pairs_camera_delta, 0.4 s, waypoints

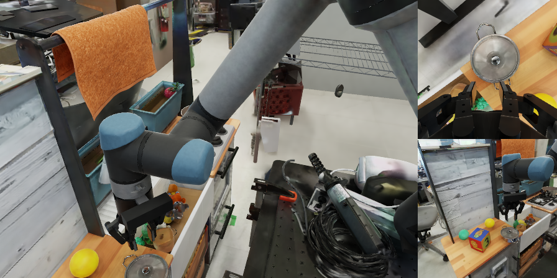R -149 222 671, 0 83 55, -81 33 -49, 34. Camera 664, 0 -83 -56

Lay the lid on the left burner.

position x=+6 y=+20 z=-28 rotation rx=+0.2 ry=-2.4 rz=-1.7 grip=+1
